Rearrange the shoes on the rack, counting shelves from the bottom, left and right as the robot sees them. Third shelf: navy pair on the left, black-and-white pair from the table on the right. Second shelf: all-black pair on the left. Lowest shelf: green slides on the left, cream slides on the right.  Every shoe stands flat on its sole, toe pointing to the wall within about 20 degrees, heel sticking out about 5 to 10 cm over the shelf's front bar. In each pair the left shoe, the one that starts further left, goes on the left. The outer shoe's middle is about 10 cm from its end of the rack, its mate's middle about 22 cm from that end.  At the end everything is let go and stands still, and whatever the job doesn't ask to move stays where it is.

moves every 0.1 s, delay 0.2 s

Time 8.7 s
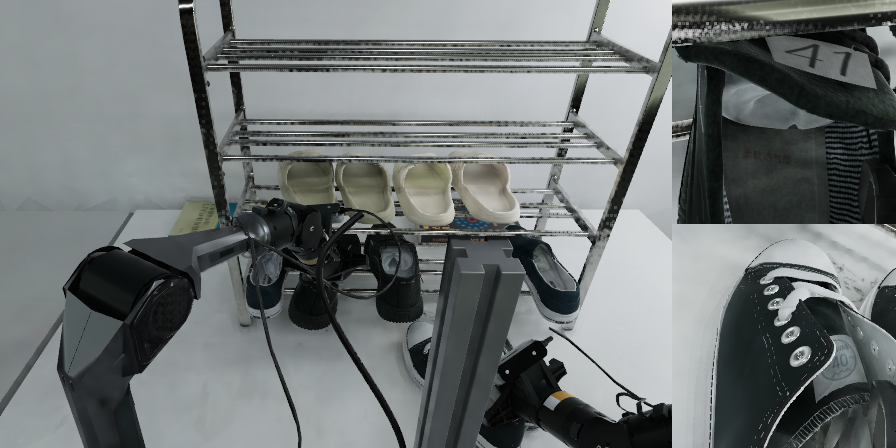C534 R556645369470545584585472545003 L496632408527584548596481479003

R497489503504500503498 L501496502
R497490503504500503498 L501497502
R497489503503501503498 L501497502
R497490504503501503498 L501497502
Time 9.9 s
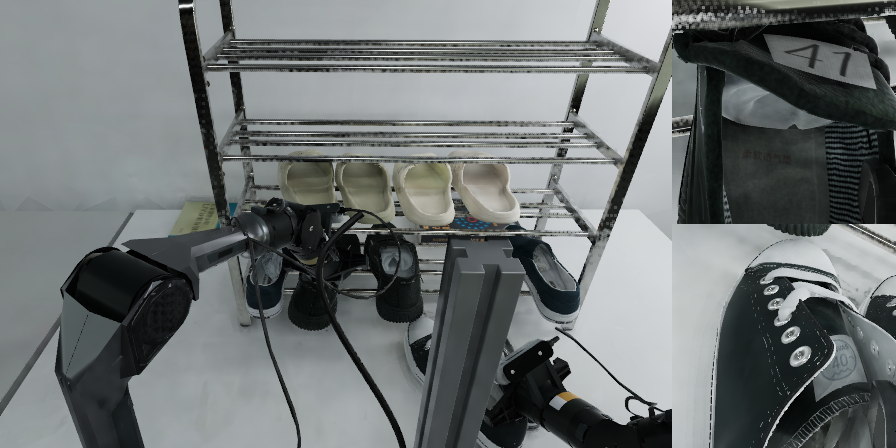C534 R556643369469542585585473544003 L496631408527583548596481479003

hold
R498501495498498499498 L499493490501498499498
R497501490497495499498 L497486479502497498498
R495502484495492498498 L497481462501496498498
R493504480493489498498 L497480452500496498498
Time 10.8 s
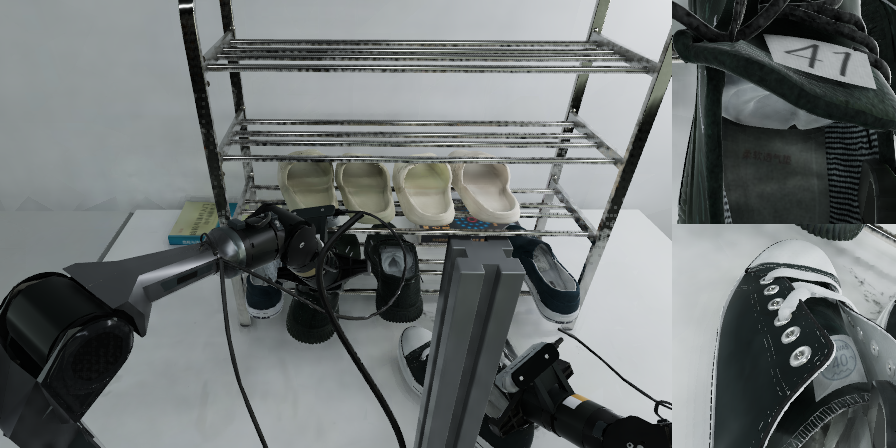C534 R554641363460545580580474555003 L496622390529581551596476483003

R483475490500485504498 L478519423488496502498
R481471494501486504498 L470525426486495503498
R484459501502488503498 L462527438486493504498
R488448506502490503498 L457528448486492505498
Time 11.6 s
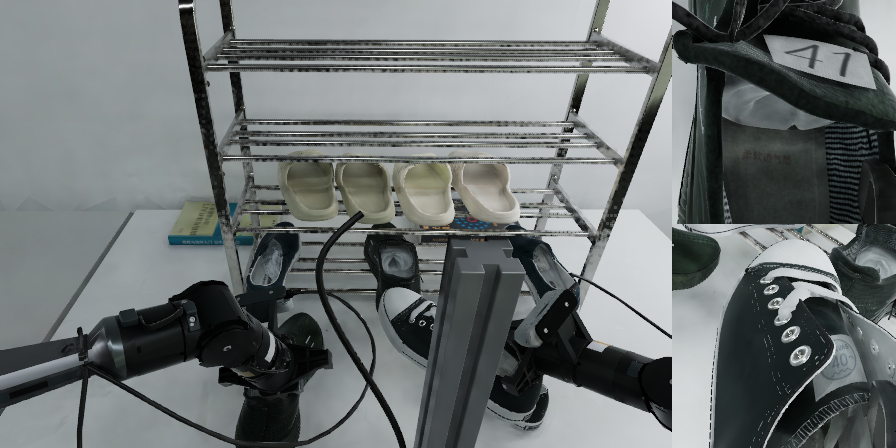C534 R549615366443536574570473567003 L480630348526589536596473498003

R511430509495508501498 L447513509498486509498
R512430511496510501498 L446513518500487510498
R512432513496511502498 L446511532503488511498
R512432515497512503498 L448510543505490510498
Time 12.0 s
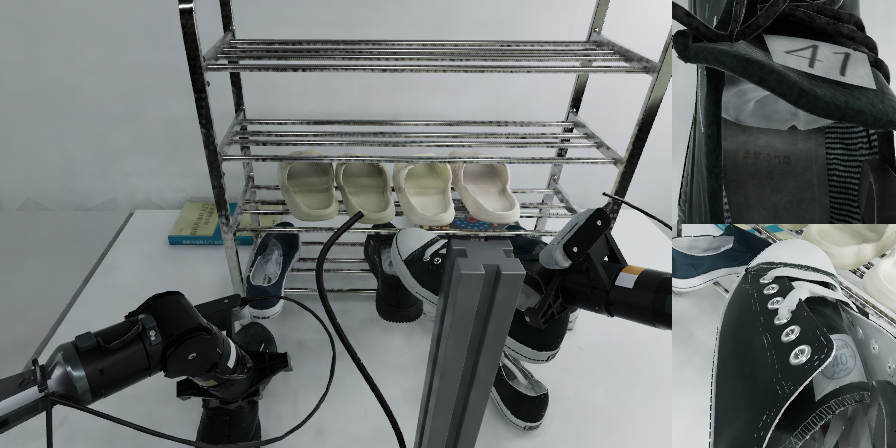C534 R552588368448536578573471562003 L465633350516591539596477514003

R510439518498513503498 L453507557506493508498
R508445521498513503498 L456508565506496507498
R507457533498515502498 L461508571505498505498
R506467542497517501498 L464506575506500502498
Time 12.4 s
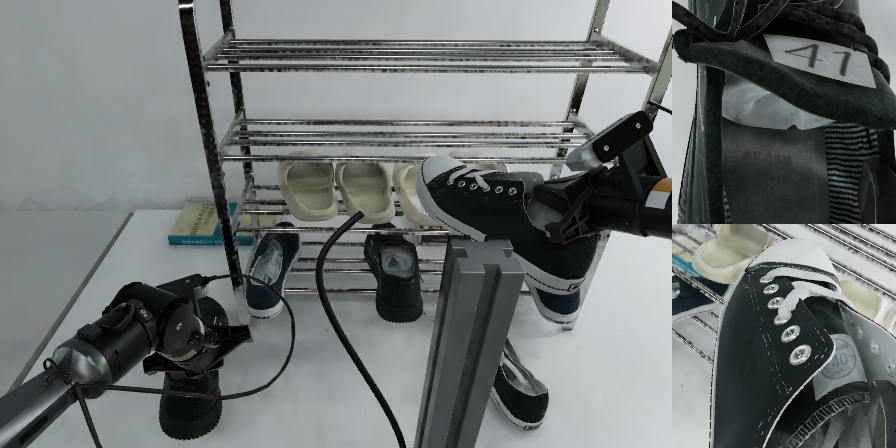C534 R557563374460534585582473550003 L448634365503588548595483525003

R505479557497521501498 L466507577506501501498
R504488568496524501498 L466509576506501500498
R503499573495523500498 L468512572506501500498
R503504571496521500498 L470516567504501500498
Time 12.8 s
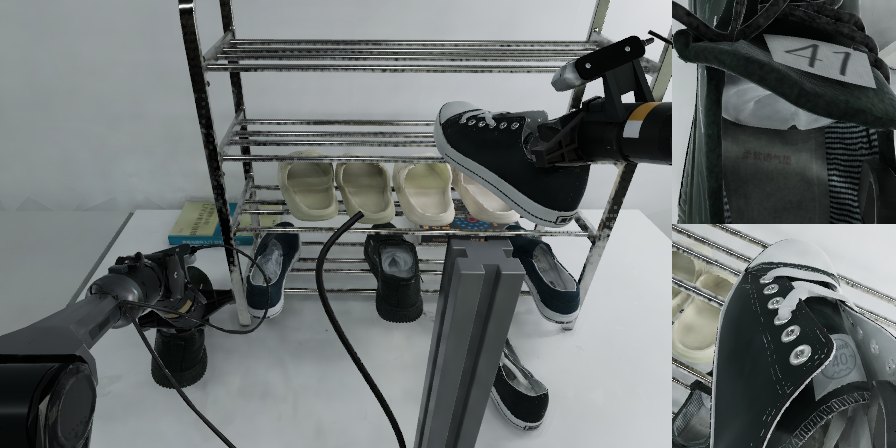C534 R560551389478535591591474532003 L437637389500585552595485526003

R502507562496517500498 L475519555503501499498
R504508556496514500498 L479521546
R506507543497510499498 L487523531
R506505532498508499498 L492524521
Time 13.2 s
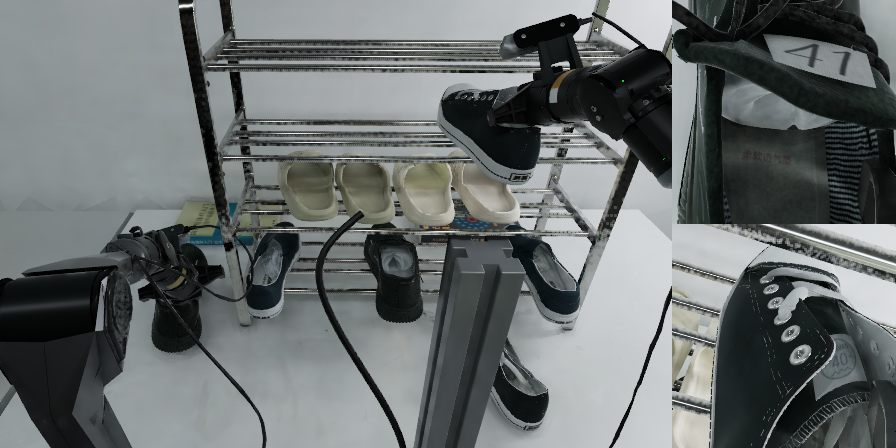C534 R560552413499539592596474512003 L429643410501583556596483524003

R504509519499505500498 L496517511
R502513510 L497510506
R501510504 L498504503
R500506502 L498502502
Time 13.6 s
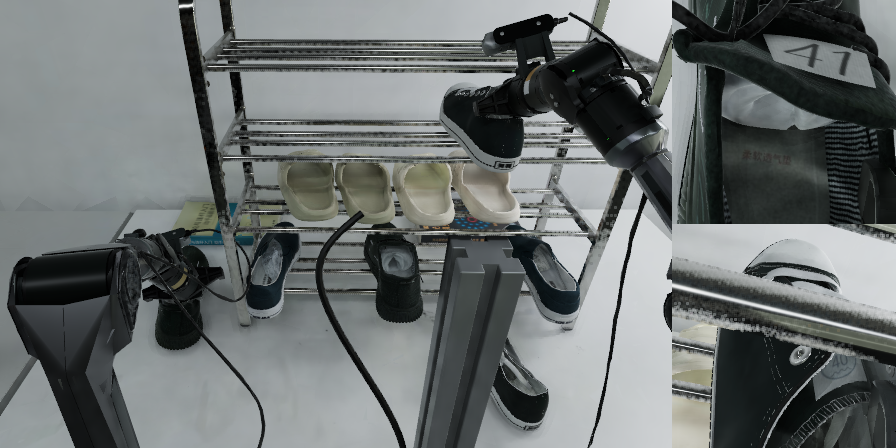C534 R562555424507541591596474505003 L427649416502583556596482523003

L498502502
L498502502
R501500498 L498502501
R501500498
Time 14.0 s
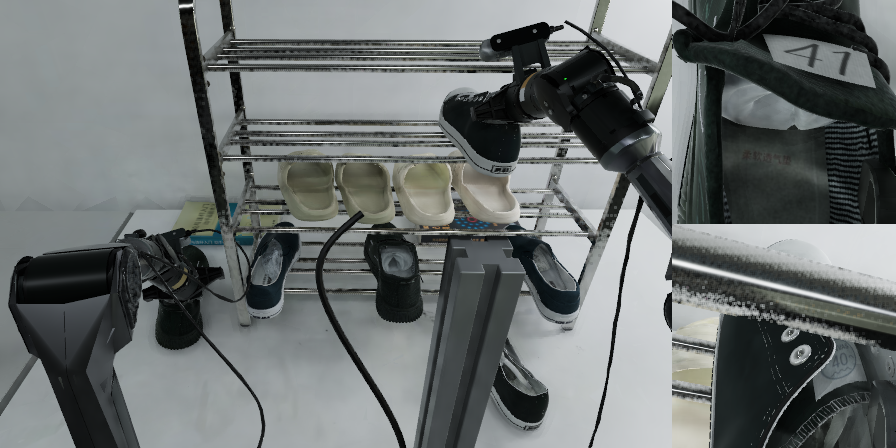C534 R562557425507541591596474504003 L427649417502583556596482523003

hold
hold
hold
hold
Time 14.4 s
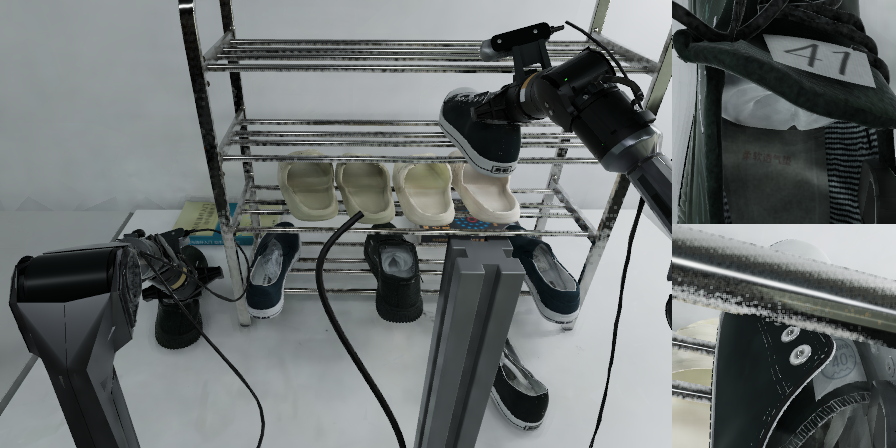C534 R562557425507541591596474504003 L426649417502582557595482523003

hold
R500501500499500499516 L501501500500501500516
R500501500499500499516 L501502499499501500516
R501498500499500499511 L502498499499500500511
R502500501 L504498497
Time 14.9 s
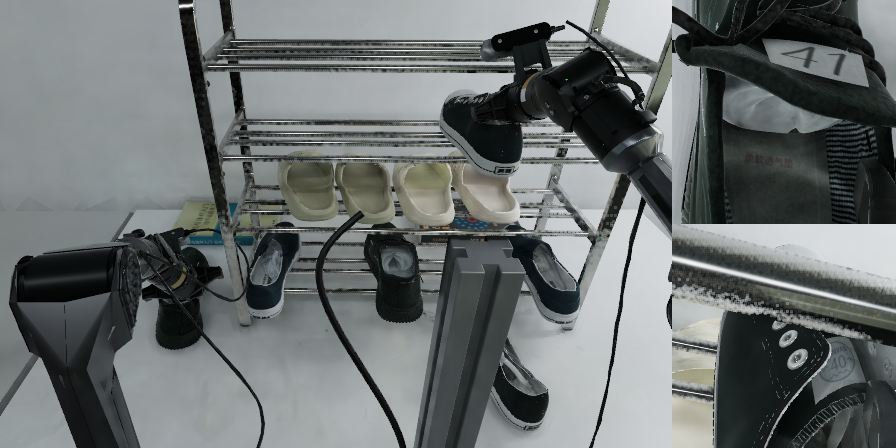C534 R562556424507540591597474504011 L426649418502582557596482523012

R501502502496500498500 L503493496
R499504504495500498500 L502488495
R497505503495500498500 L502483491498501498500
R496502501496500498500 L501480487498500498500
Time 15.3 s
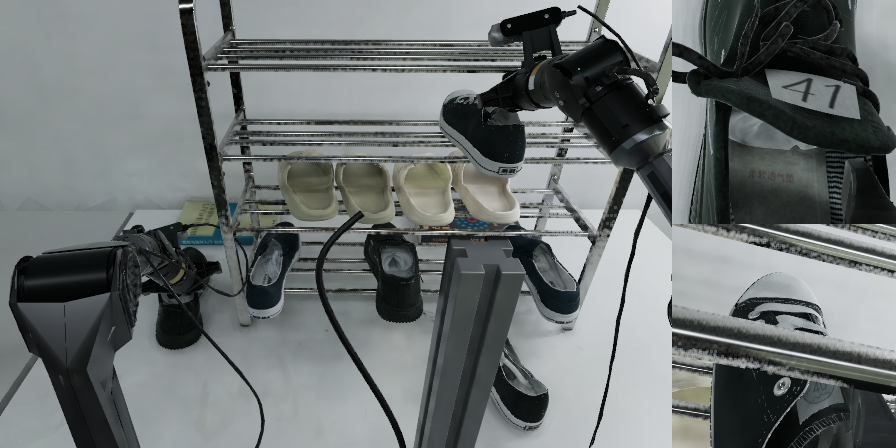C534 R563551423507537593597475503017 L425646419500581558596483523018

R496501494497499498500 L502480481
R495499486498499498500 L503481478497500499500
R494500479498499498500 L514481472499502502509
R496501474498499498500 L524481467502503505509
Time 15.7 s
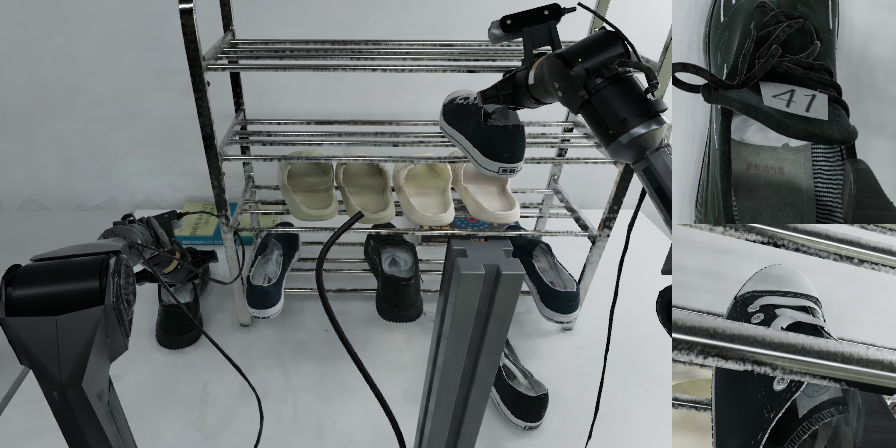C534 R563551422508540591597476503017 L425639417501581559596482523018

R497500470498498500500 L540480462504505506505
R497501468498496503500 L551479460507506507500
R497504465498494505540 L558477470510507507500
R497508464499492507540 L560477479511508506500
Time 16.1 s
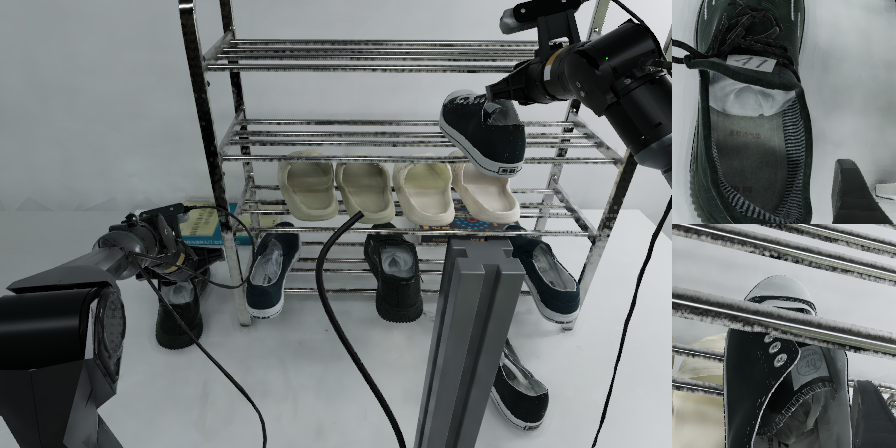C534 R562545413505535593597477504017 L433629408499577564597486518026

R497519463499490508540 L559483493511508504500
R498528462499488508540 L558488502511508503500
R500539460500487507529 L550499507509507502500
R502544457501487507513 L543508509508507502500
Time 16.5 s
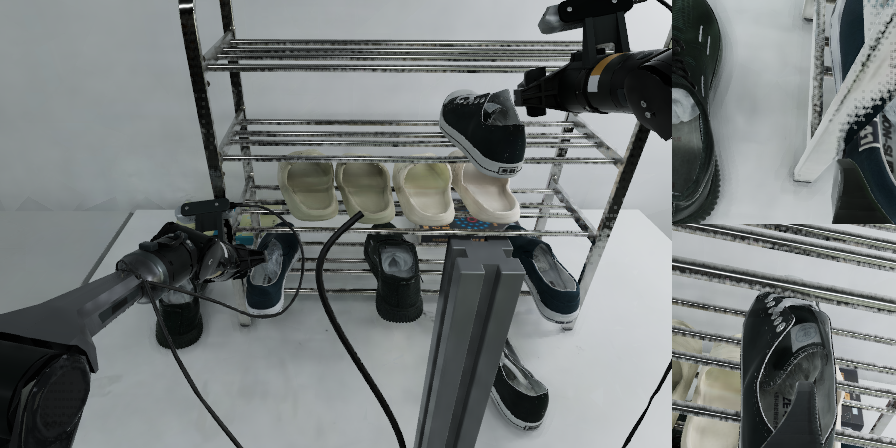C534 R564543399495530595598484510072 L453620403502567575599491506026

R504550454503488507500 L532517507504506501500
R504552451504488507500 L525522503501505501500
R503554450505489506500 L513520499
R502554450505489506500 L505517497
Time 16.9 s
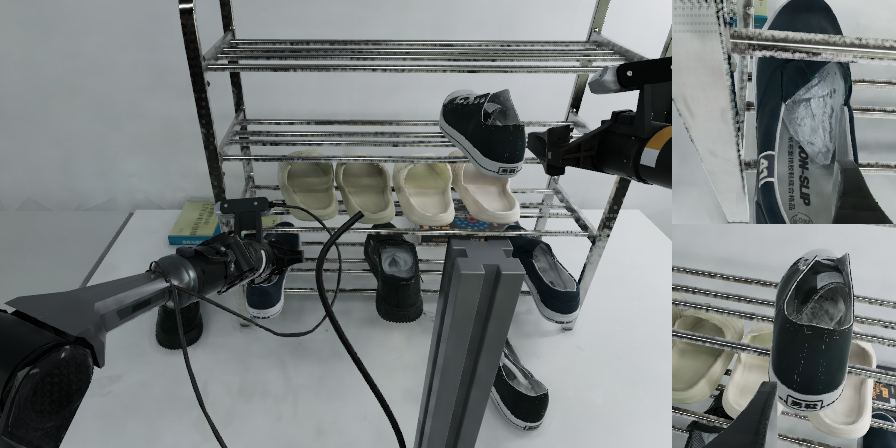C534 R567554382480522595597493522093 L467619407508558581600492496026

R501549456505491505500 L500513496
R500546463504493504500 L499513496497499501500
R498540471502494503500 L499513496497499501500
R495535477501495502500 L499513496497499502500
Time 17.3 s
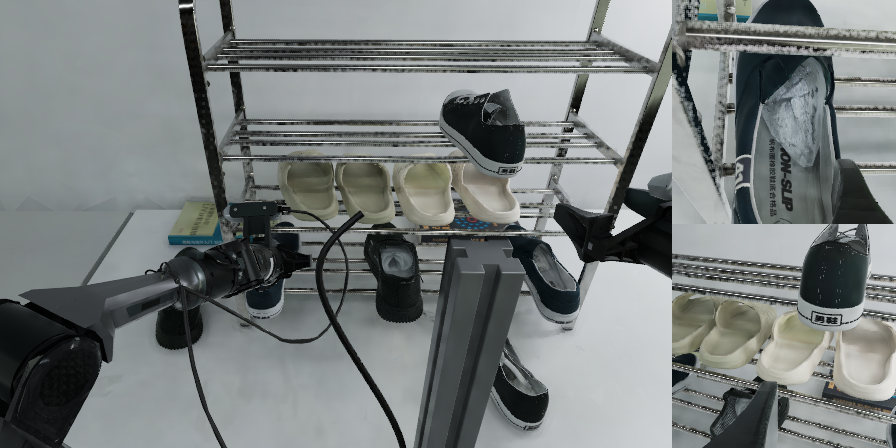C534 R570567364469508595595497532093 L470620407509557582599492494026

R494525488499497501500 L499511496498500502500
R493518497497498500500 L499506498
R493513502496498499500 L498503499
R494513504495498499500
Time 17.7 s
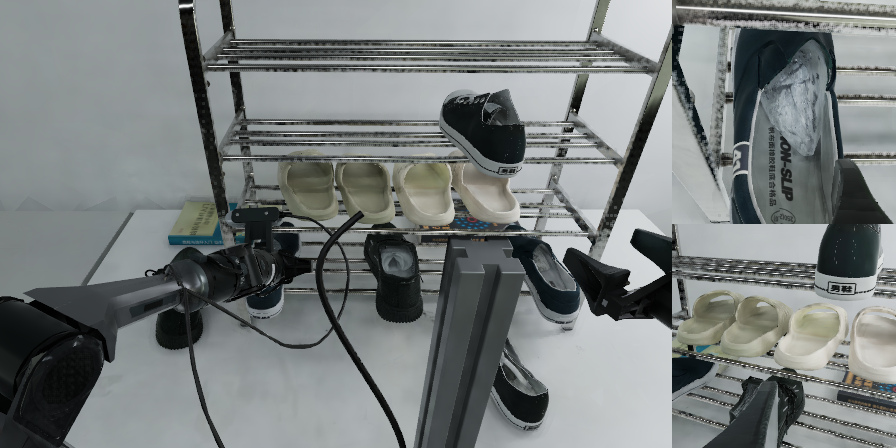C534 R570574355465501594594498535093 L470623406509558581600492494026

R495513504495498499500
R495514505495498499500
R496512504495498499500
R497508504496499499500
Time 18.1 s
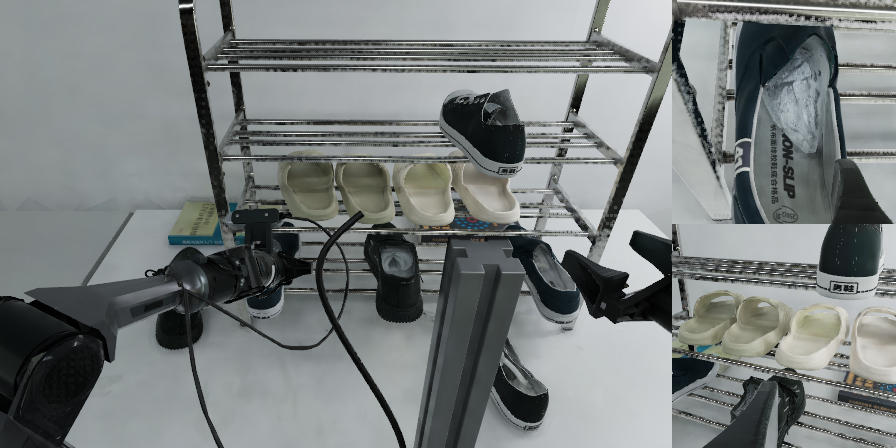C534 R570574355465501593593498535093 L470623406509558581600493494026

R499506503497500499500
R499504502
R500503501
hold
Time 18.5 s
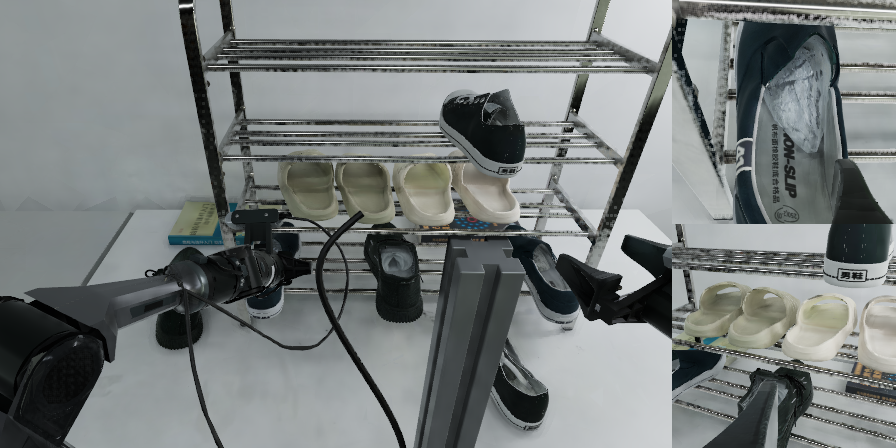C534 R569576356463504593593500537093 L469623406509559581600493495026

hold
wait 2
L500503512
L500506524
L501509533
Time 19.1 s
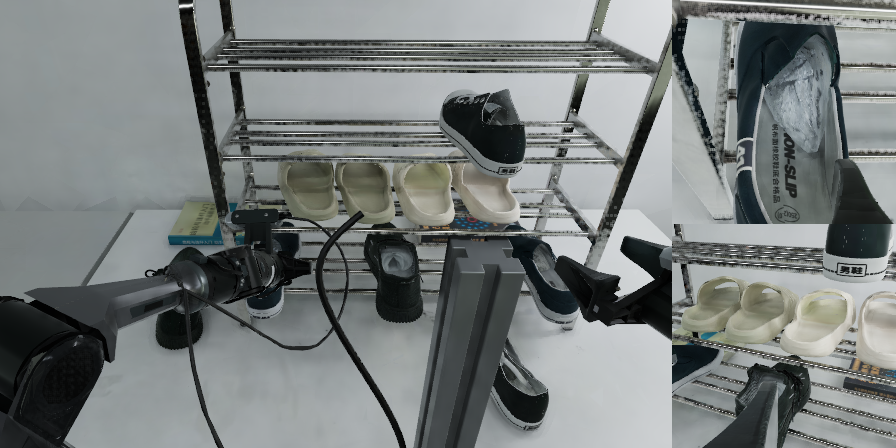C534 R569577356463505593593499537093 L469624406508559580600493495026

L502509537
L503510531502500498500
L503510525502500498500
L503508518502500498500
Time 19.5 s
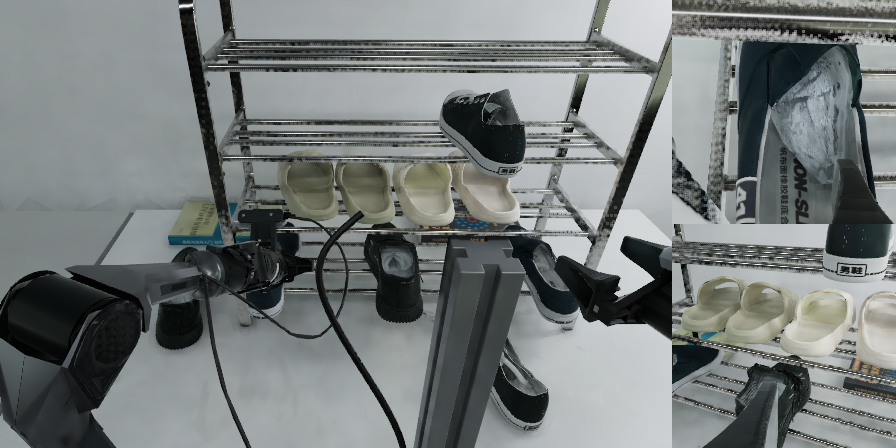C534 R569577356463505593593499537093 L469629415507561579600495495026

L503507514502501498500
L502504511502501498500
L502502509502501498500
L502499506
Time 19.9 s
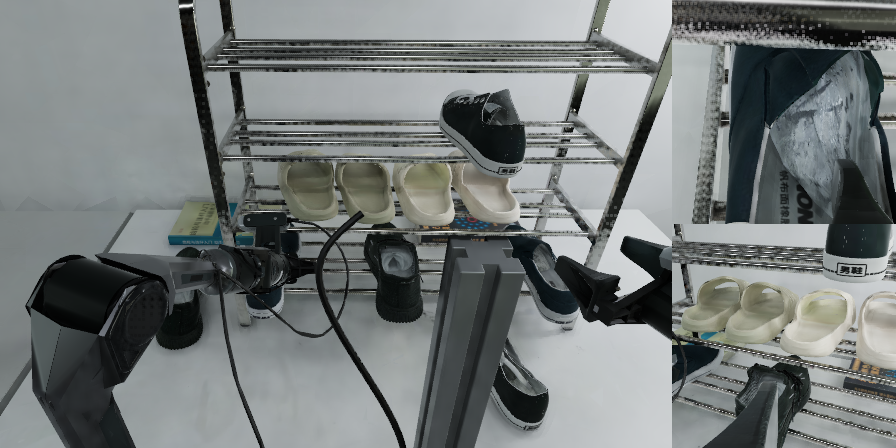C534 R569577356463505593593499537093 L470635420507560579600495495026

L501497504
L500496503
L500496503
L500496503
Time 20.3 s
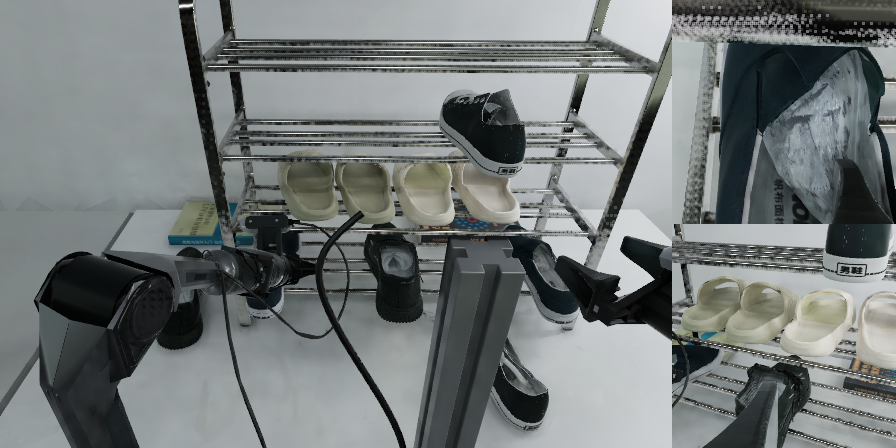C534 R569577356463505593593499537093 L471636421508560580600494494026

L500496503
L500496503501500499474
L501497502501500499474
L501498501500500499487
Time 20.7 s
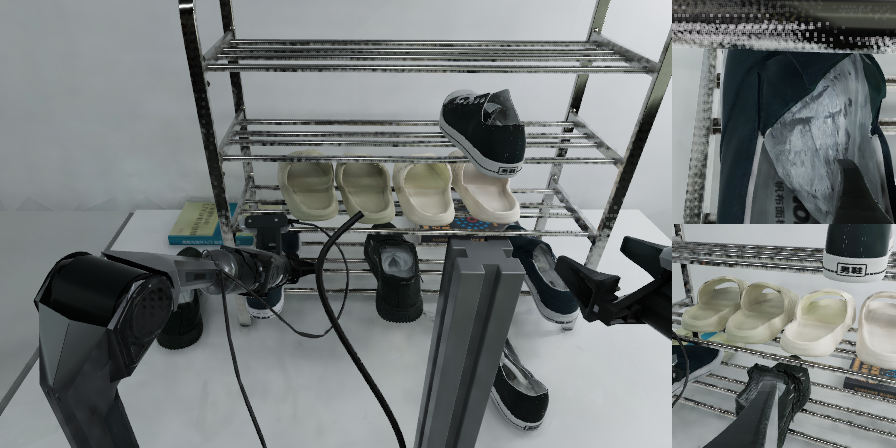C534 R569577356463505593593499537093 L470635421509560580600493494020

L499498501501500501494
L497499501501499502495
L497499501
L497499501
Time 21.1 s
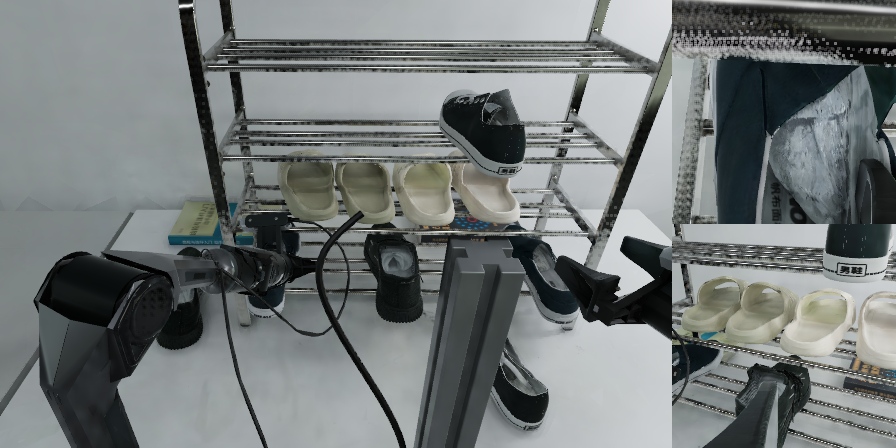C534 R569577356463505593593499537093 L471635421511559580599491494005

L497499501
L497499501
L497499501
L497499501
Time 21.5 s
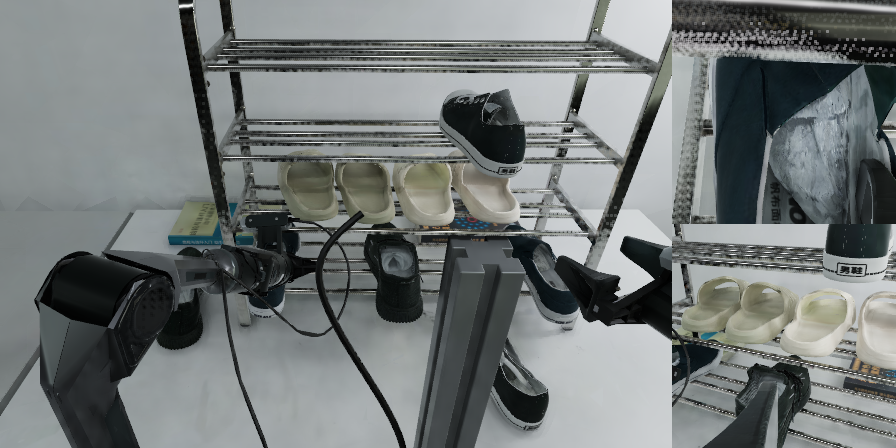C534 R569577356463505593593499537093 L472635421510559580599491494005

L498494500
L499489499
L501486497
L503483496
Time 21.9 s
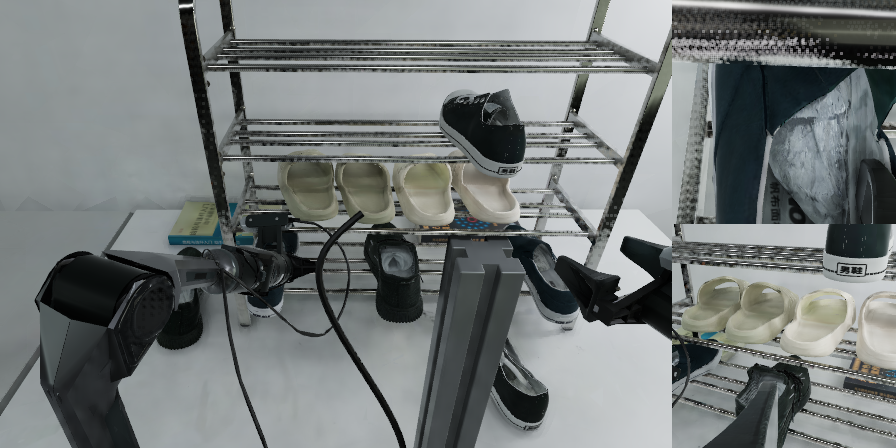C534 R569577356463505593593499537093 L471635421509559580600493494005

L504484497502501498496
L506485499502502497496
L506485500503502497496
L506485500503502497497
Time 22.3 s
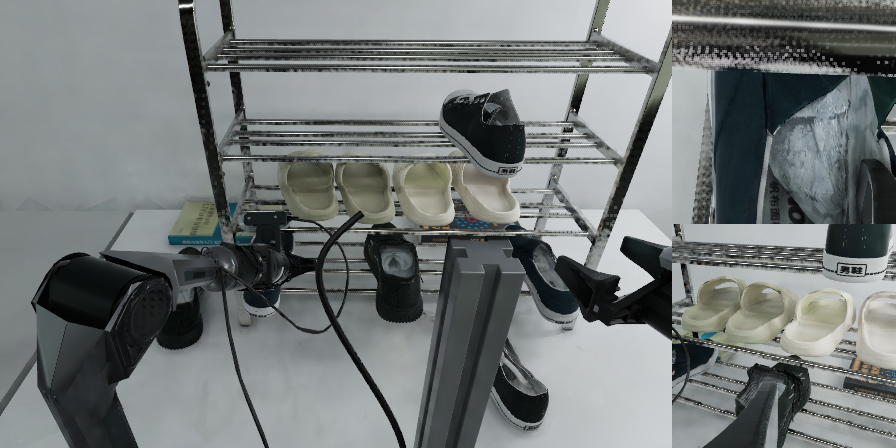C534 R569577356463505593593499537093 L470635421506561579600494497005

L507486500503502497497
L507485500504502497497
L506487501503502497497
L505491501502501498497
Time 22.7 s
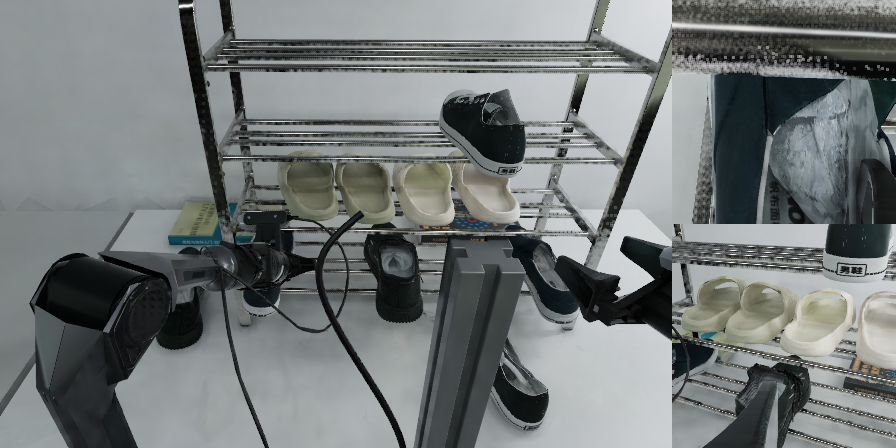C534 R569577356463505593593499537093 L470634420506561579600494497005

L505495501
L503498500
L503499500
L503499500
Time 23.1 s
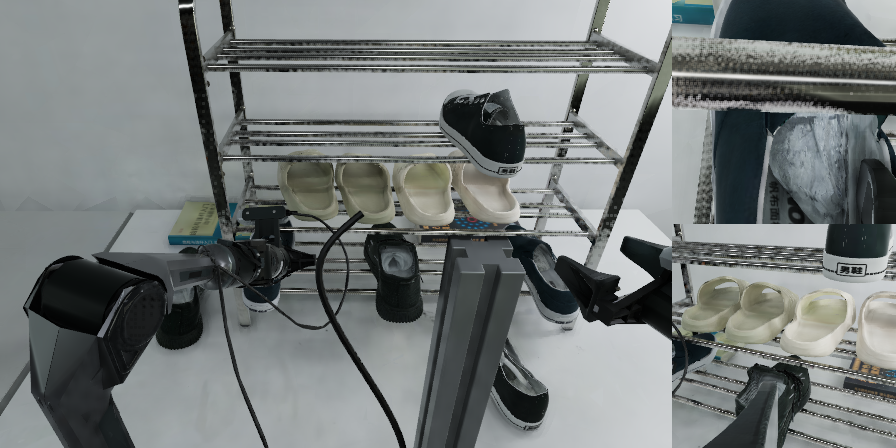C534 R569577356463505593593499537093 L470631421507560580600493497005

L503500500
L502500500
hold
hold
hold
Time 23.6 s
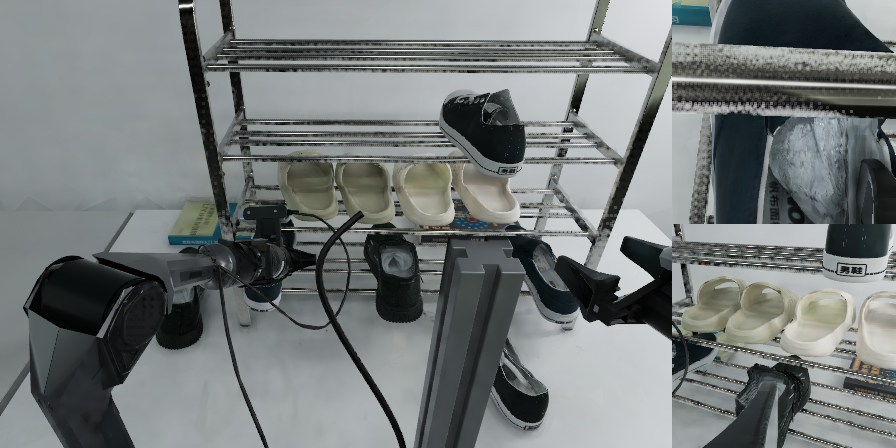C534 R569577356463505593593499537093 L471631421507559580600493496005

R501509511498503499460 L508502493500502499497
R503517521496505499460 L516503486500503498497
R506530536494509499460 L525503476499505497497
R508536546493512499468 L528504468498506497497
R510542552492513500481 L527501459498506497497
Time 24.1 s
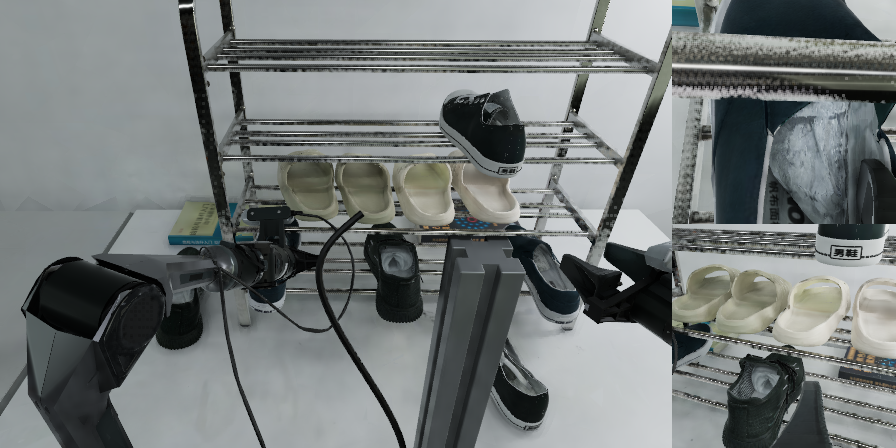C534 R569581360467510594594500534053 L474630419510559580599491494004

R512544555491514500493 L525498453499505497497
R516545555490514498500 L519493442498503497497
R519544554488514497500 L515490434497502498497
R523541551488510499500 L505487429494502499497
